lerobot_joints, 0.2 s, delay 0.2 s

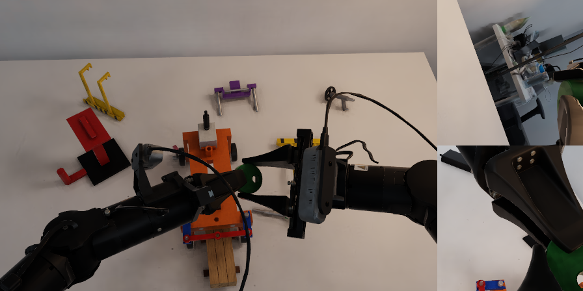R joints 17 73 -61 79 58 -111, 269 -25 324, 26 92 -30, 94 -17 31, 41. L joints -36 70 -52 -99 30 45, 268 -3 328, 45 -88 -15, -36 -33 87, 12. Camera 15 26 813, 54 -2 -84, -3 -100 0
{"right_j1.pos": 16.7, "right_j2.pos": 73.0, "right_j3.pos": -60.6, "right_j4.pos": 78.5, "right_j5.pos": 57.6, "right_j6.pos": -111.0, "right_grip.pos": 41, "left_j1.pos": -35.7, "left_j2.pos": 70.0, "left_j3.pos": -51.7, "left_j4.pos": -99.0, "left_j5.pos": 30.3, "left_j6.pos": 45.1, "left_grip.pos": 12}

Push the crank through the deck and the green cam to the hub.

{"right_j1.pos": 16.7, "right_j2.pos": 73.0, "right_j3.pos": -60.6, "right_j4.pos": 78.5, "right_j5.pos": 57.6, "right_j6.pos": -111.0, "right_grip.pos": 56, "left_j1.pos": -35.5, "left_j2.pos": 70.0, "left_j3.pos": -51.7, "left_j4.pos": -99.4, "left_j5.pos": 30.6, "left_j6.pos": 45.2, "left_grip.pos": 0}
